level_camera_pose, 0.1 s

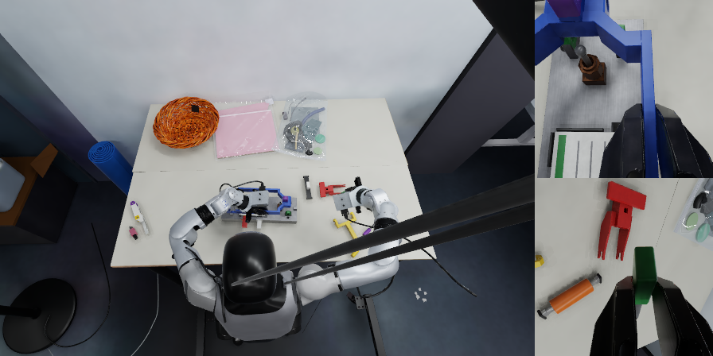R 264 871 430, -20 82 54, -29 -57 77, 10. L -19 944 389, 70 72 -4, -3 -2 -100, 6. Camera 1046, -1 87 49, 100 2 0
R566718358480582554471443577010 L495736347570572496497498400006

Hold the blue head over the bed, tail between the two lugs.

R566718358480582554471443577000 L496737348571571497496500400000
